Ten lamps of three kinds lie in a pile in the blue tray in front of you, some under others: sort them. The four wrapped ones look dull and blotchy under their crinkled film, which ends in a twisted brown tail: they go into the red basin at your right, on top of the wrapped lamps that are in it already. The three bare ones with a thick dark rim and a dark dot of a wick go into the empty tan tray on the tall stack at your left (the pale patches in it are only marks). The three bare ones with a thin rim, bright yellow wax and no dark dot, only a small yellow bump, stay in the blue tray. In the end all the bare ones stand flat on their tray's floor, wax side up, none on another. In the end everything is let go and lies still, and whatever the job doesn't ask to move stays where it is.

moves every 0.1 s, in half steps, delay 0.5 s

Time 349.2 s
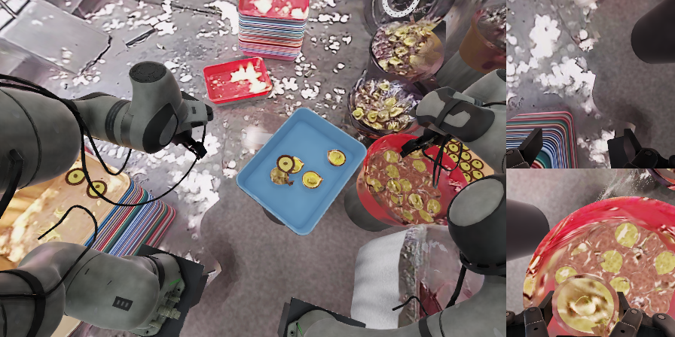C568 R645698345497600499596504529070e590577255 L456679339499600502583502445088e427542247

R513580506 L627506499
R508546503 L629506500
R507534501 L629506498
R506522500 L625506500
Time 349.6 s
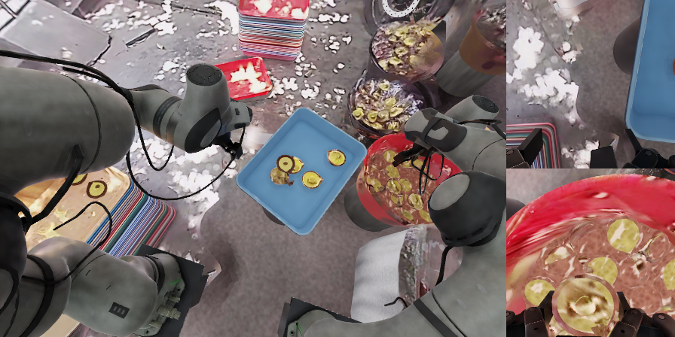C568 R649724346495600498596505529070e597594262 L483680338500600503584502445088e435543256

R504514500 L618506500503500501500
R503508501498498501518 L589502501
R502506499498498501518 L565502500
R504504499498500501518 L525500503
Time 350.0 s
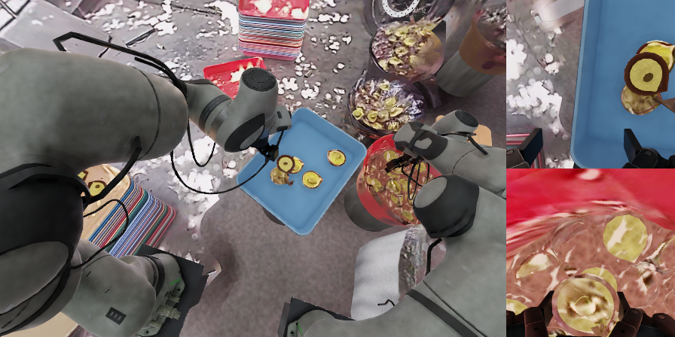C568 R650736347495600498596505529070e599604265 L510682337500600503584501445088e444547265

R502502499499500498512 L508498503
hold
hold
R501502497
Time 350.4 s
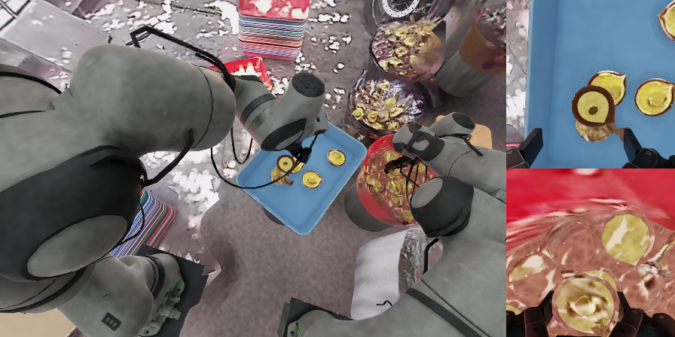C568 R651738347495600498595505529076e599606265 L530683336500600504584502445088e452552272

hold
hold
hold
hold
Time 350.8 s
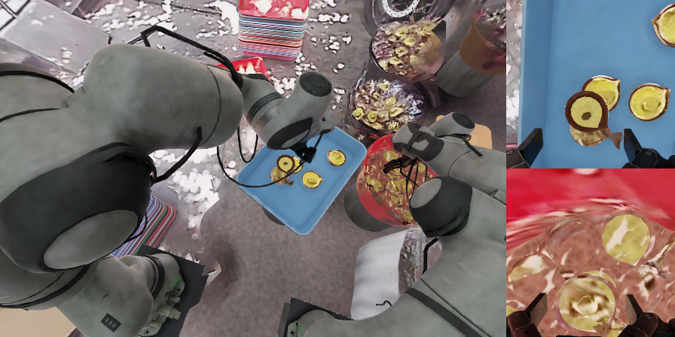C568 R651738347495600498595505529088e599607265 L531683337500600504584502445088e453553273

hold
hold
R502476499 L498530501
R503454501 L499560503
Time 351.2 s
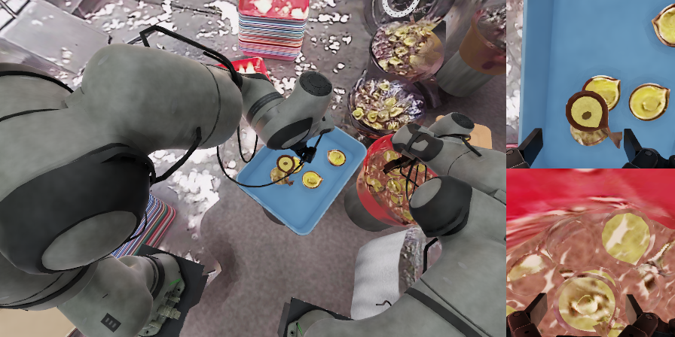C568 R651738347496600498595505529088e599605265 L531683337500600504584502445088e454553274

R503412501 L504588505499500496500
R499390498 L507590506
R497374497502500499500 L505564507
R497374497 L504542505
R494382496501500497500 L506520504
R495386498501500497500 L503514503
R495410498 L503510503502500499460
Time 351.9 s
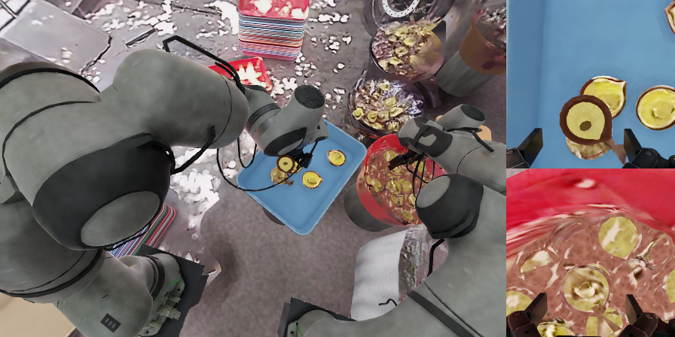C568 R652723348497600498595504530088e597597263 L531697337501600503584501445088e457557278

R497434497 L503506503502500499460
R499476498 L503504501500500500460
R498496501 L503502501500500500460
R498504501 L503482501500500500460
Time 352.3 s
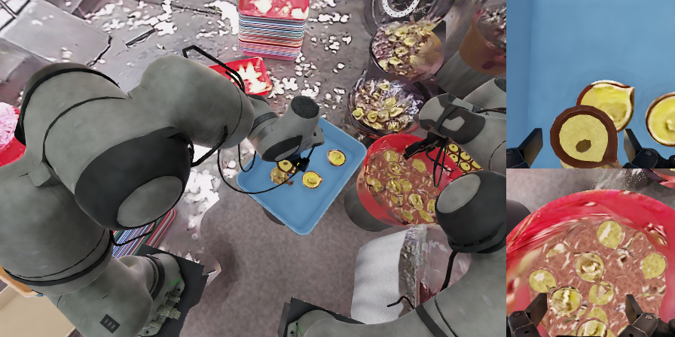C568 R652697348500600499596500530088e593582258 L531703337501600503584501445088e460560282

L503462501500500500460
L488428498500500500460
L477410496
L469424497
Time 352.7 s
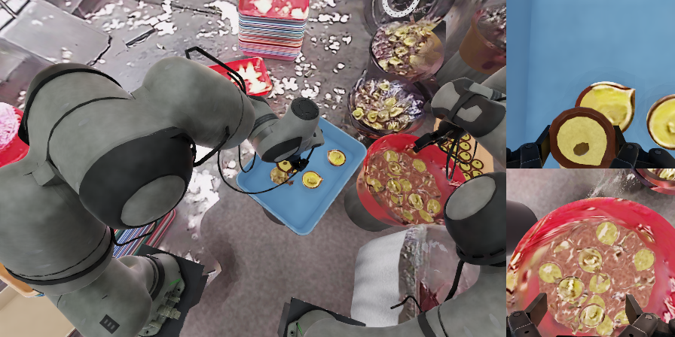C568 R652688347500600499596500530088e591577255 L531704338501600504584501445066e459560282

L471448497
L487482494
L496496495
L503500497
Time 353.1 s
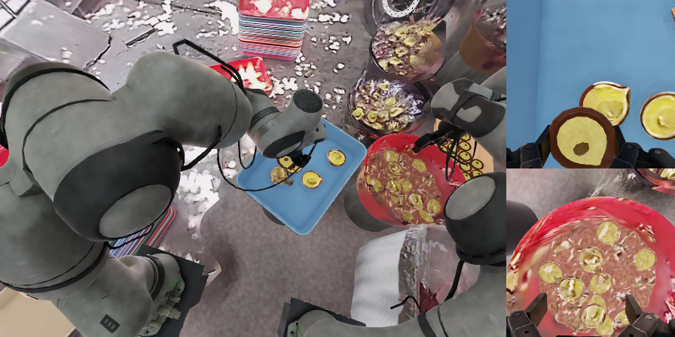C568 R652688347500600499596500530088e591577255 L529692338501600505584502446066e456556278

hold
hold
hold
R477500496502504499500 L472498500
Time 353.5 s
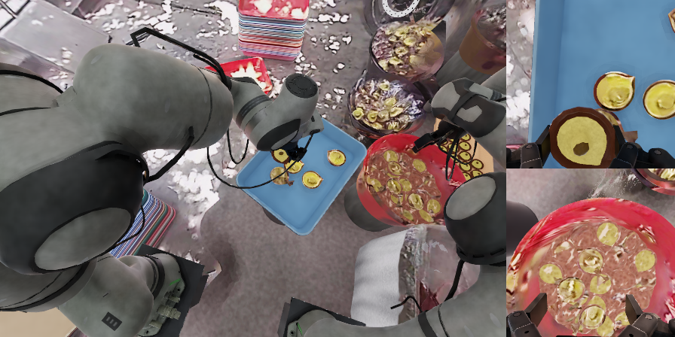C568 R652689347500600499596501530088e591577255 L526685338501600504584502445066e451552272

R454500493502508499500 L440496500498498501490
R412500485501512497500 L391490502
R387500482499514498500 L371486502500496500490
R373502479500516500500 L362488499
R376502476502518499500 L364490500501498502490
R380502475502518499500 L366490499
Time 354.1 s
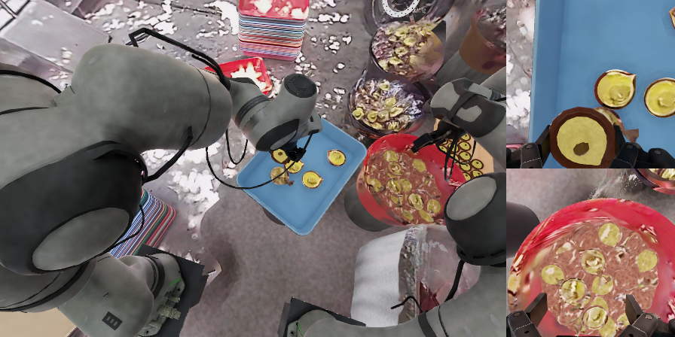C568 R648689347499600500596501527088e589574254 L520685338500600503584502446066e448550270

R376502476501518497500 L365488502501496502490
R375502479500518500500 L364488500
R377502478500518500500 L366488499501498502490
R379500477500518500500 L366490498501498502490
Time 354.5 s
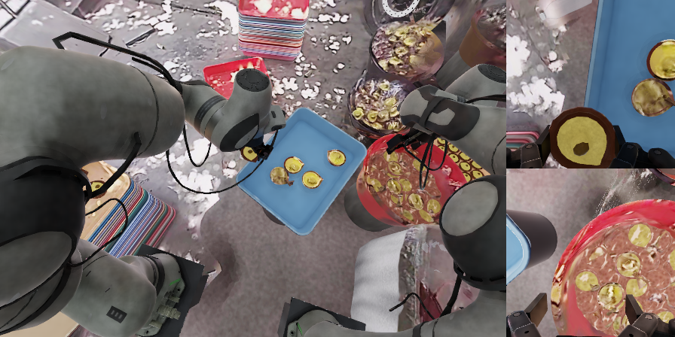C568 R623689344499600500599501516088e579565251 L493683339499600503585502448066e439545261

R377500478502516499500 L364490498499498503490
R377502478502516499500 L362488495499496503490
R379502477502518499500 L363488492
R379502477502518499500 L367488484501498502490
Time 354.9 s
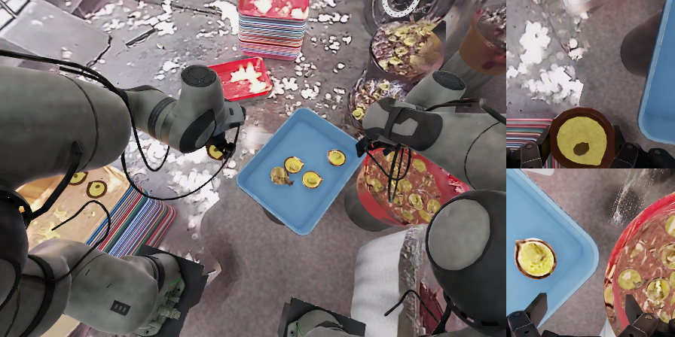C568 R597689340498600499600502503088e569557246 L465681339498600503587503450066e431543252

R377500478502518499500 L366490482
R379502477500518500500 L364490479499498503490
R380502479500518500500 L366490476
R383502482500518500500 L367490469499498503490
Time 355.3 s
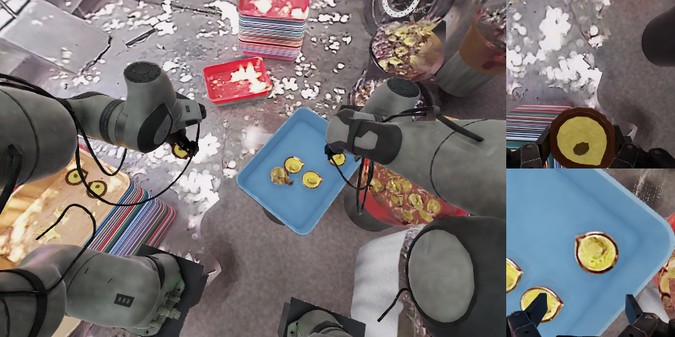C568 R571690336498600500600502491088e560553242 L436678339496600502588504453066e425542244

R387502481502516499500 L370490466501496502490
R418502483502512499500 L372492459
R444500488502508499500 L373492458499498503490
R483500496 L373492452
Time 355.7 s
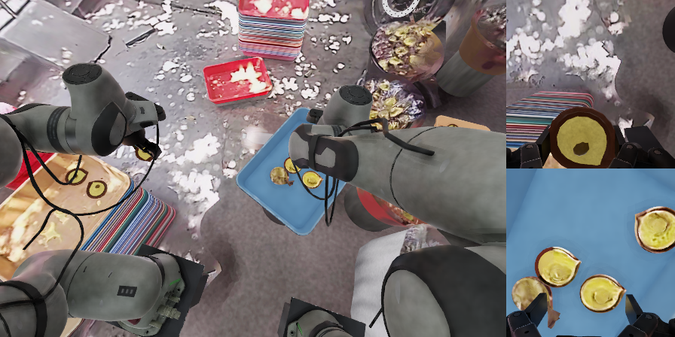C568 R545690332498600500598502478088e553551239 L408677335495600502589505454066e421542238

L375492446499498503490
R504500500 L376494444499496503490
L377494446
L379494449499498503490
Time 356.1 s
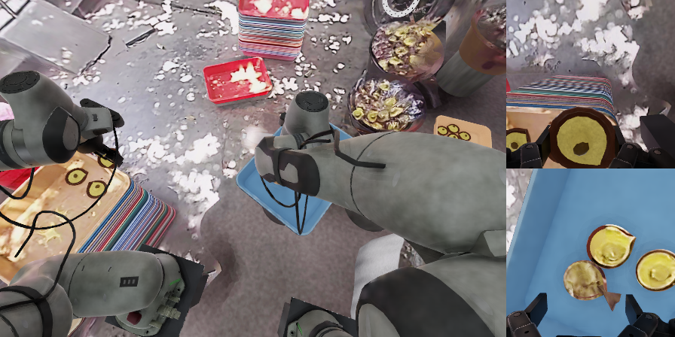C568 R526690328497600500595503470088e548550239 L381675327494600502590506457066e419543234

L380494449
L409496461499498503490
L438498473
L475502493
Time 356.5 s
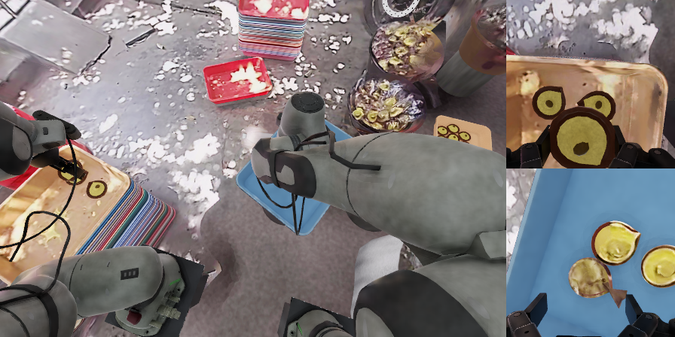C568 R526690328498600500595502470088e548550238 L355673315492600501591507459066e417543233

L491502499
hold
hold
hold
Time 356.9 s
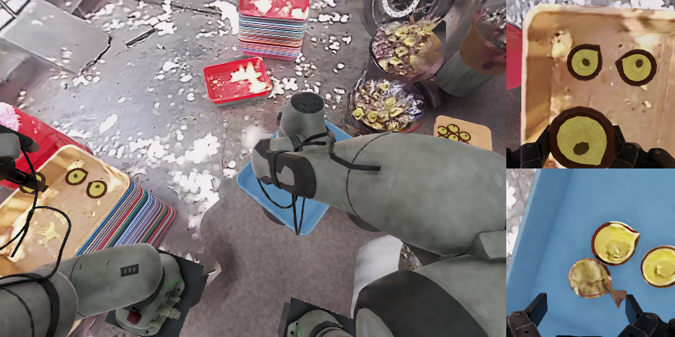C568 R526690328498600501595502469088e548550238 L336672307491600500592508461066e414543236

hold
R500530500 L487526494
R500560500 L472550490
R498586501499500498500 L468594489
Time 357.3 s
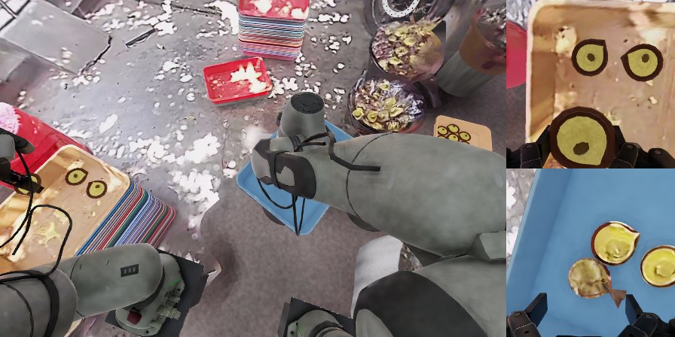C568 R526690328498600501595502469088e548550239 L335672306491600500591508460066e413543238

R500588504 L475618497
R498560505 L487612501
R498540505 L493592503
R500520504 L499552509
R499514503 L496536501
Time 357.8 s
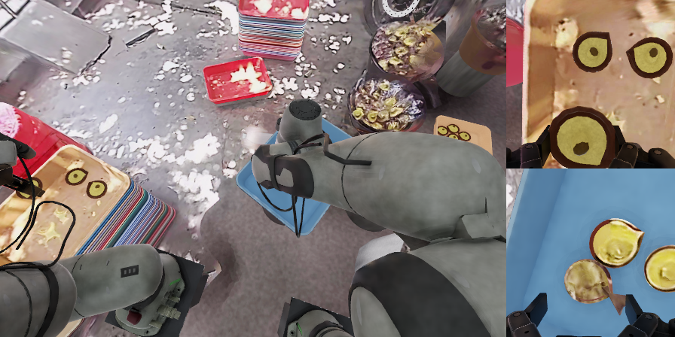C568 R526701327498600500595502469088e548553244 L331681304491600500592508461066e410544249

R499510503500500500460 L498520501
R501506502500500500460 L501514502
R499502503500500500460 L499506503502500499522
R501502502500500500460 L499504503502500499522
